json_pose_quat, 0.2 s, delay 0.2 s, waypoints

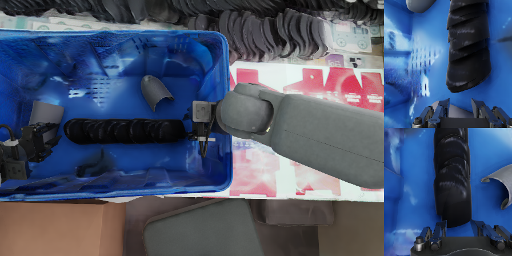R 597 9 96, 16 28 -95, 97 -24 9, 41. L 676 356 82, 43 -31 -85, -84 21 -50, 37. Camera 462 98 823, 17 -14 -97, -27 -96 10
{"right": {"position": [0.597, 0.009, 0.096], "rotation": [0.061, -0.773, -0.613, -0.151], "gripper": 0.041}, "left": {"position": [0.676, 0.356, 0.082], "rotation": [0.084, -0.571, 0.773, -0.264], "gripper": 0.037}}

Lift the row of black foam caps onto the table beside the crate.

{"right": {"position": [0.595, 0.020, 0.056], "rotation": [0.052, -0.773, -0.616, -0.147], "gripper": 0.040}, "left": {"position": [0.671, 0.337, 0.057], "rotation": [0.075, -0.572, 0.770, -0.270], "gripper": 0.036}}
